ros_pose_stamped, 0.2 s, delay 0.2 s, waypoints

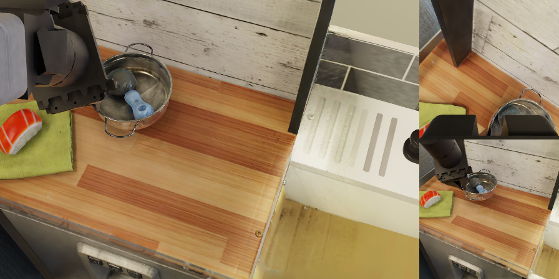R 326 73 49, 56 17 -81, 51 -85 17, 4. Camera 15 -171 596, 48 16 -86, 32 -95 0
pose: {position: {x: 0.3261, y: 0.0732, z: 0.0486}, orientation: {x: 0.911, y: 0.278, z: 0.305, w: 0.001}}
gripper: {position: 0.0039}

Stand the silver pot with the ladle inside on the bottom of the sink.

pose: {position: {x: 0.3219, y: 0.0357, z: 0.0651}, orientation: {x: 0.923, y: 0.234, z: 0.305, w: 0.020}}
gripper: {position: 0.0000}
